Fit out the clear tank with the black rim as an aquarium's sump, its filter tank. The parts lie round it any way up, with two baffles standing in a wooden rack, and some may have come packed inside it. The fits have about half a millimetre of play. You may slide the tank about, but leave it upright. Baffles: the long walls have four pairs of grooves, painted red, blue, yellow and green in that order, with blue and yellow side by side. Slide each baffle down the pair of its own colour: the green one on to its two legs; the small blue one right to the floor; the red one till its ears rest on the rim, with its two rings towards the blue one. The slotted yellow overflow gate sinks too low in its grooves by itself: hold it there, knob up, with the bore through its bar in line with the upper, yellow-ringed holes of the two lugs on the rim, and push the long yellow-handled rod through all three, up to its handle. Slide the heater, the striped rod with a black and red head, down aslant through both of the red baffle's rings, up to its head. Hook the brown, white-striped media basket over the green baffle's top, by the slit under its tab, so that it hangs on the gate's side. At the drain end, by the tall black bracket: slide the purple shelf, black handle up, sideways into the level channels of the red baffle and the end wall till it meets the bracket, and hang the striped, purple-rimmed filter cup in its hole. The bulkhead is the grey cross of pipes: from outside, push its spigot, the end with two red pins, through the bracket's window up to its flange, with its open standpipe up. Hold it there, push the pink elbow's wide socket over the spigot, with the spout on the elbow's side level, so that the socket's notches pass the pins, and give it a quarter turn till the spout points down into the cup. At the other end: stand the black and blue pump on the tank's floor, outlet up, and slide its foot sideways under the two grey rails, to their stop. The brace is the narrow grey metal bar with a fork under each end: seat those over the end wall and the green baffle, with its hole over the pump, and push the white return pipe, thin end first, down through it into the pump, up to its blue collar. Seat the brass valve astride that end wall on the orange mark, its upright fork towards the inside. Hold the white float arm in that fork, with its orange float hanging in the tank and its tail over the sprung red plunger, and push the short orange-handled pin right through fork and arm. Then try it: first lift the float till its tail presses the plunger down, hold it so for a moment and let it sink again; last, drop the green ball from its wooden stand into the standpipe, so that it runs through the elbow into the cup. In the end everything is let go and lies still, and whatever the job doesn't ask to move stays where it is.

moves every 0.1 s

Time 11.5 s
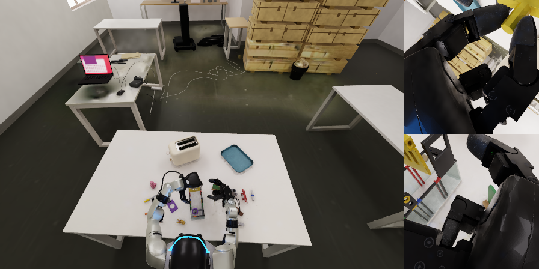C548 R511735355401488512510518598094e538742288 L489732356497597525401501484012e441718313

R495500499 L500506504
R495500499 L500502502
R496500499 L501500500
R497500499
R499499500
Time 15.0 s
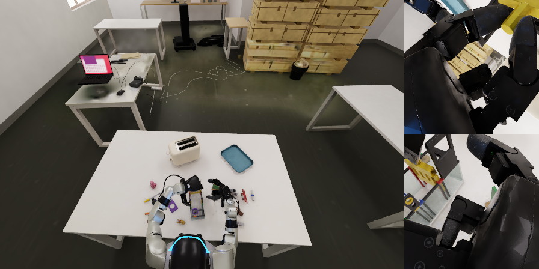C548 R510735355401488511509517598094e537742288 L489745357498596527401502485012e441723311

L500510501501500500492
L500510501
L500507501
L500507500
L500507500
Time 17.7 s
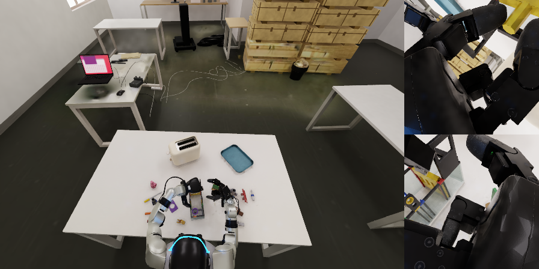C548 R509735354401490507506514599091e538742288 L489749356497596528401501485021e441725310

R493496489520482486475 L503489484500500498505
R492494487525478482479 L502487479499501498505
R490494484529475480481 L497475471494502492509
R490494484530475480490 L492463466490504485509
R491497484530475480495 L486469454484505476508
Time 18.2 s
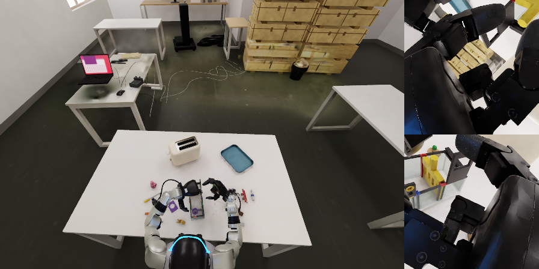C548 R505732349406520474470480593066e543738291 L487740346507598520402510486024e436729305

R492499485530475479500 L484480446480506471507
R492502485529475479500 L483495446479506471524
R492504485529475479500 L486499451482507472524
R493506485528476481500 L487503456485506474539
R494507486527477482500 L487504457486506476533
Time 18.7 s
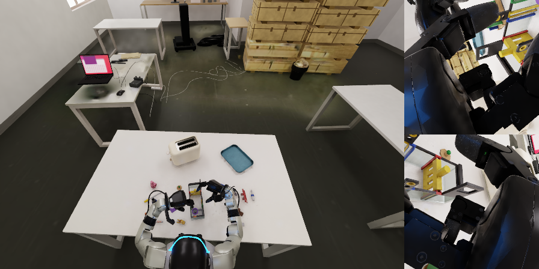C548 R501733342432561459430462560065e543733297 L480740325545588489412543483048e426736289

R498505492518486488476 L488505462487505479539
R500502497509494494476 L489505465488505481531
R501501499506496497468 L491504472490504484531
R500500498508495496479 L492504476492503487523
R497505494516487490488 L495502485495502492517
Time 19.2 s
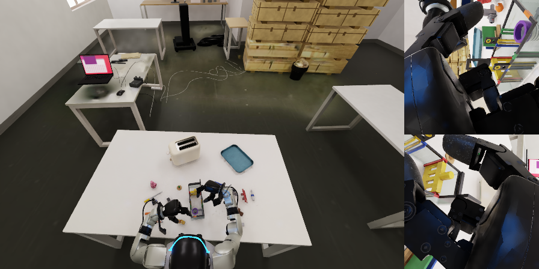C548 R500736339446575461418463542031e542731300 L476741313563573474423560479082e424739278

R493510489523480485495 L497502492497501496512
R492517487528476481500 L498502496498501498509
R492522486529475481500 L499502496498500499507
R493527488527477482495 L499502496499500499506
R492529489525479485495 L499502496499501499505
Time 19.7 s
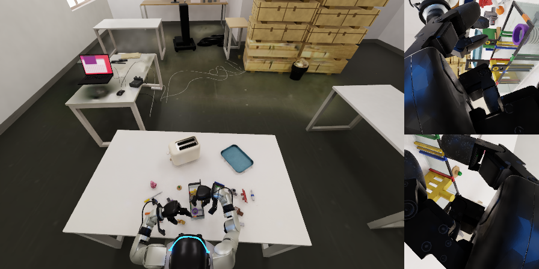C548 R496745333481596482402480498027e540730303 L475741312565571473424561479087e423739276

R494524492519484488492 L499502497499501499505
R496518494515488492493 L499501498499500500505
R498513497510493494493
R498509498508494496495
R498503500504497499500
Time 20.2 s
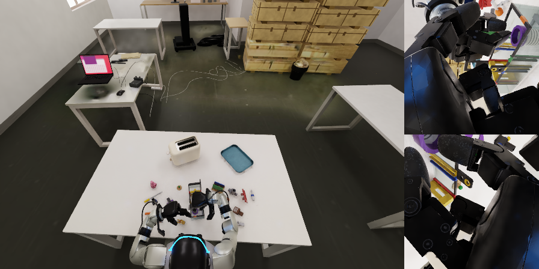C548 R494752331496600498402496479019e537731302 L475742311565571472424561479088e423739276

hold
R499498501
R499498501
R499498501
R499498501
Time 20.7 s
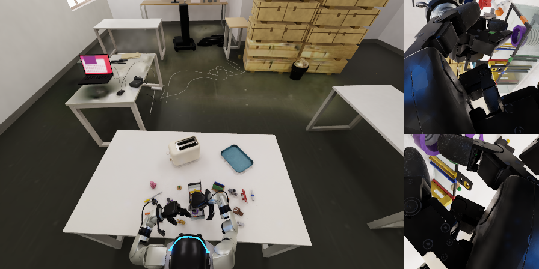C548 R494753331496600499403496478019e537731302 L475742311565571472424561479088e423739276

R500498501
hold
hold
hold
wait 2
R499504500501497498495
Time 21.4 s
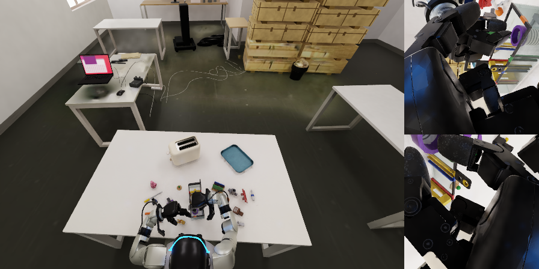C548 R494752331495600499403494478018e537731303 L475742311565571472424561479088e423739276

R498508500501493497495
R498508500501493496500
R500508499500495497500
R501507499501497498500
R502507500
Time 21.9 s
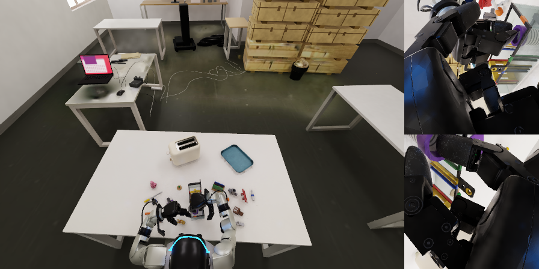C548 R493755331497600499404497472015e535730304 L475742311565571472424561479088e423739276

R502506501
R502505501
R502505500
R501504500e504496501
R501502500e504496502
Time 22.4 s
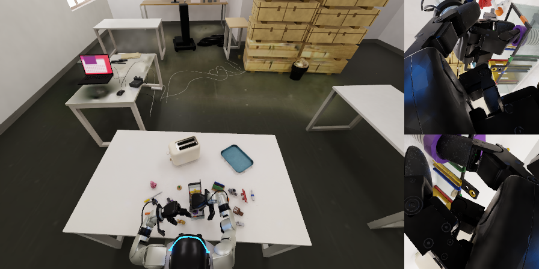C548 R494757331497600499404497472015e535730304 L475742311565571472424561479088e423739276

R500502500500499498494
R497500500500499499494
R497500500501499499488
R498500500501499499491
hold
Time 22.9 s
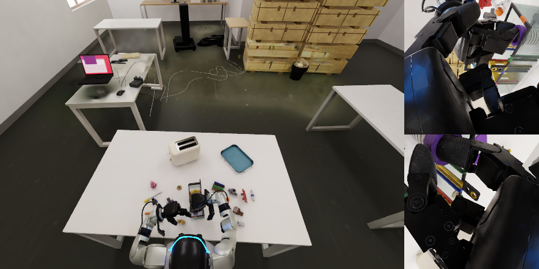C548 R493757331497600499404497471005e536730304 L475742311565571472424561479088e423739276

hold
hold
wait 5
R501495500
R501491500
R501483500
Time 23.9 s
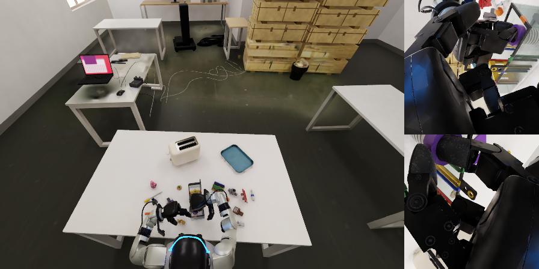C548 R494755331499600500405499470005e536729305 L475742311565571472424561479088e423739276

R501479500
R502473500
R501469499
R504466498498502502498
R507466497498504502498
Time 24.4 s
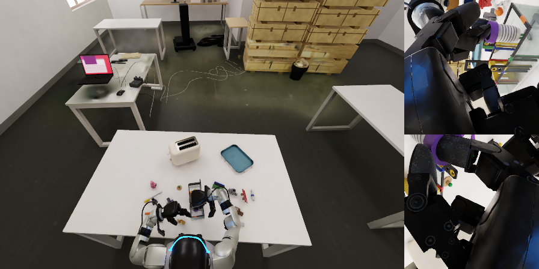C548 R495743331499600500404500471005e541724305 L475742311565571472424561479088e423739276

R517467495498511502498
R527469493499517502498
R535482492499522502498
R536495492500524502498
R532504495501522502498
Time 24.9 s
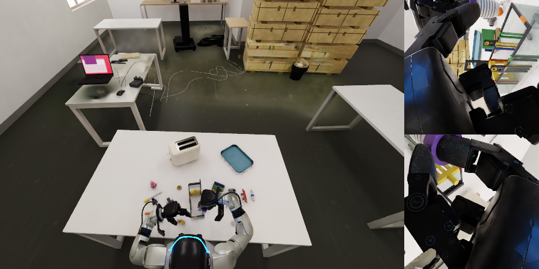C548 R509737327500600498400500498005e553723296 L475742311565571472424561479088e423739276

R528507498503519501498
R527512499503517501498
R529517499502518500498
R529521500502518500498
R528523501502517500498
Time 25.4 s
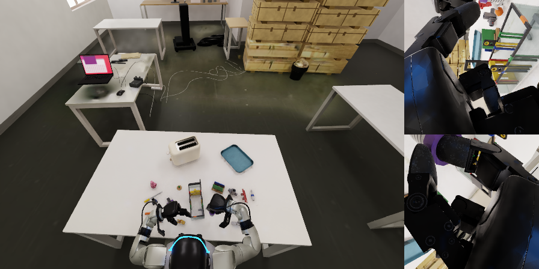C548 R519744325499600498402499521005e560726284 L475742311565571472424561479088e423739276

R526522501503515499498
R525520501502514499498
R521517501502512499498
R518514501501509499498
R514511500501507499498
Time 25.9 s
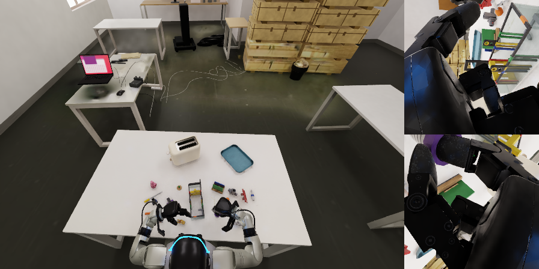C548 R527753324499600501407499538005e560729275 L475742311565571472424561479088e423739276

R513510500500507499498
R510507500500505499498
R507504500500503499498
R505502500
R505502499
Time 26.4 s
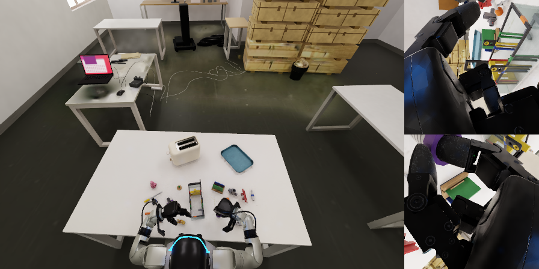C548 R529754324500600502409499540005e560730273 L475742311565571472424561479088e423739276

R504502499
R504502499
R504501500
R503501500
hold
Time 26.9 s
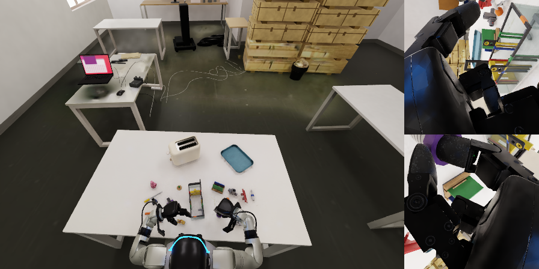C548 R530755324500600501409499542005e560730273 L475742311565571472424561479088e423739276

hold
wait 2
R500503500499499501498
R500506500499497502498
R499508501499496502498
R498507500499496501498
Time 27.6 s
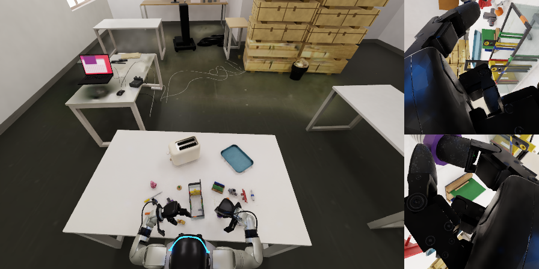C548 R531757324499600500408499540005e560730273 L475742311565571472424561479088e423739276

R498506500499497501498
R498506500
R497504501
R497502501
R498501500
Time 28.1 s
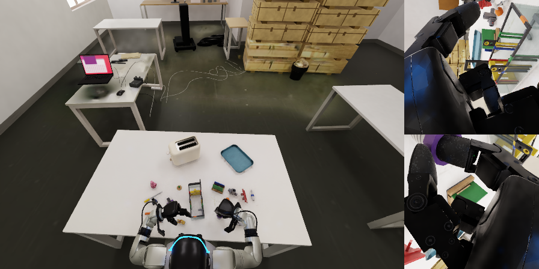C548 R531759324498600500408498538005e560730274 L475742311565571472424561479088e423739276

R498500500
R498500500
R498501500
hold
R499500500500499500514
R499500500500500500506
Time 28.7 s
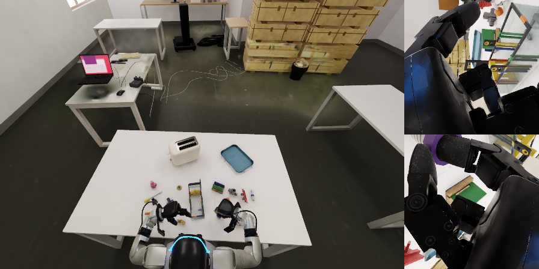C548 R530759324498600500407498538005e559730274 L475742311565571472424561479088e423739276

hold
hold
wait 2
R501500499500500500506
R502500499500500500506
R502500499500500500505
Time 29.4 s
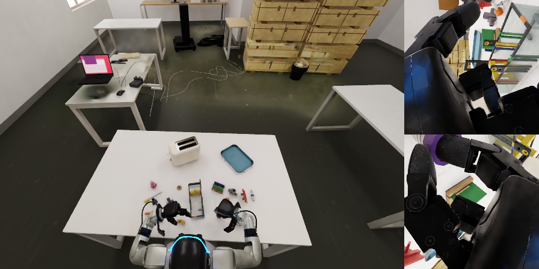C548 R530759324498600500408498538006e559731274 L475742311565571472424561479088e423739276

R502499499500500500505
R501498500
R501496501
R500491501
R499487501
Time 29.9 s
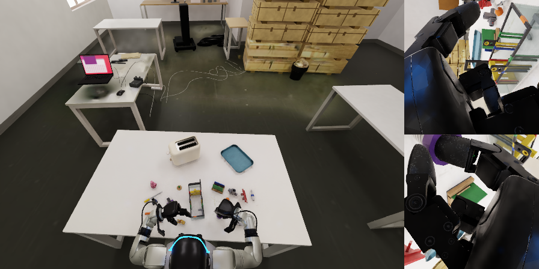C548 R530758323498600499407499538007e560730274 L475742311565571472424561479088e423739276

R498489502
R499493502
R500496502
R500496502
R500497502
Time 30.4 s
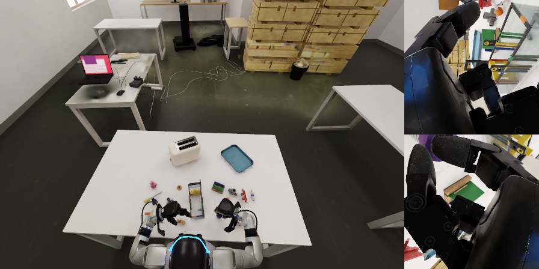C548 R530756324498600499407498538007e560730274 L475742311565571472424561479088e423739276

R500497502
R500498501
R500498501
hold
hold
